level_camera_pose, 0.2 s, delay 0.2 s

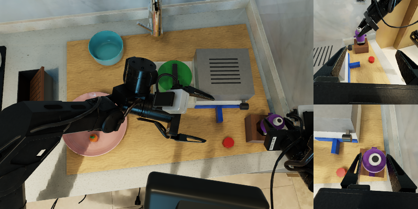R 310 575 129, -1 66 76, 100 -1 3, 45. L 110 507 124, 97 15 -19, -20 6 -98, 92. Camera 702, 0 95 30, 100 0 0
R578644282499566576600499503045 L528627281597515481480506402092

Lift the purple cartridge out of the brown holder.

R568632279483561578597495525000 L537630282592507462461511408093
